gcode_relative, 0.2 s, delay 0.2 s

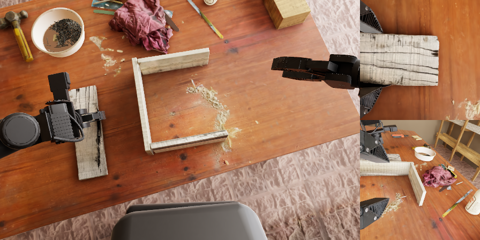R 446 -231 251, 36 73 -58, 7 -64 -77, 62. L 393 310 3, 30 7 -95, 22 -98 0, 87. Camera 150 -1 868, 27 2 -96, 0 -100 -2

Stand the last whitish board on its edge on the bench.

T1 G91 G1 X-4.0 Y20.2 Z-2.5 A-0.4 B-0.5 C0.0 S48.2
T2 G91 G1 X0.1 Y0.0 Z20.1 A0.0 B0.0 C0.0 S67.6
